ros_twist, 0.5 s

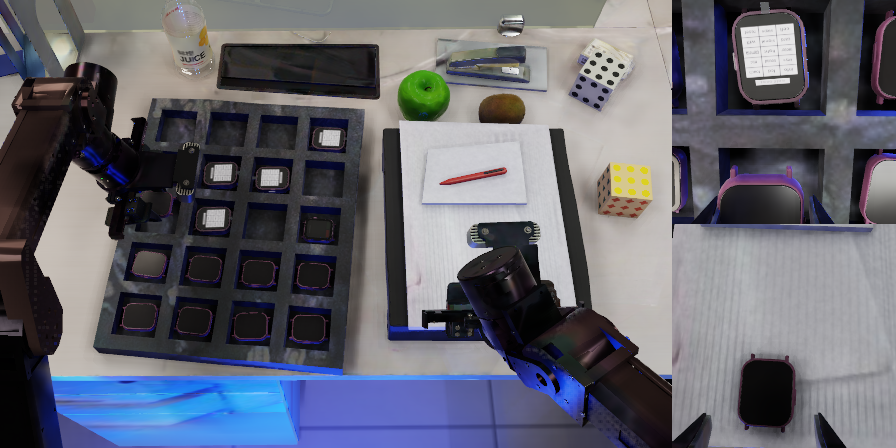R 291 -174 135, 58 3 -81, 3 -100 -1, 49. L 458 251 62, 3 -28 -96, -99 9 -5, 38. Camera 1 0 914, 45 0 -90, 0 -100 -1

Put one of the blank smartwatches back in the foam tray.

right_twist: {linear: {x: 0.021, y: 0.001, z: -0.055}, angular: {x: -0.09, y: 0.14, z: -0.07}}
right_gripper: {position: 0.049}
left_twist: {linear: {x: 0.000, y: 0.003, z: -0.036}, angular: {x: -0.01, y: 0.09, z: 0.00}}
left_gripper: {position: 0.028}
